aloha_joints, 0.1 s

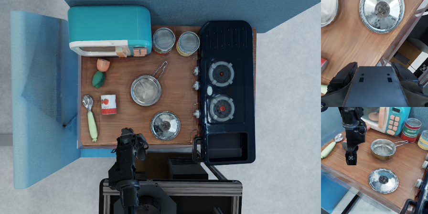R joints 12 -4 41 -4 54 67, 222 42 96, -4 -9 -100, -79 -61 8, 52. Camera 348 19 743, -3 -7 -100, 6 -100 6
[0.213, -0.063, 0.709, -0.071, 0.938, 1.176, 1.00]

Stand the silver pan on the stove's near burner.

[0.210, -0.039, 0.683, -0.066, 0.939, 1.130, 0.58]
